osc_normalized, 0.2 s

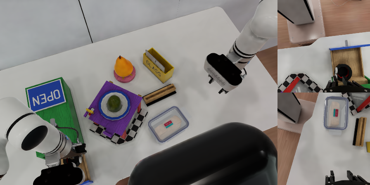R 298 -299 135, 0 0 -100, 97 26 0, 41. L 257 196 108, 0 -1 -100, 14 99 -1, 21. Camera 99 56 767, 38 -15 -91, -36 -93 0

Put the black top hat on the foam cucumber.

[0.000, 0.000, 0.000, 0.000, 0.000, 0.000, -0.32, 0.002, -0.002, -0.002, 0.005, -0.003, 0.006, 0.37]
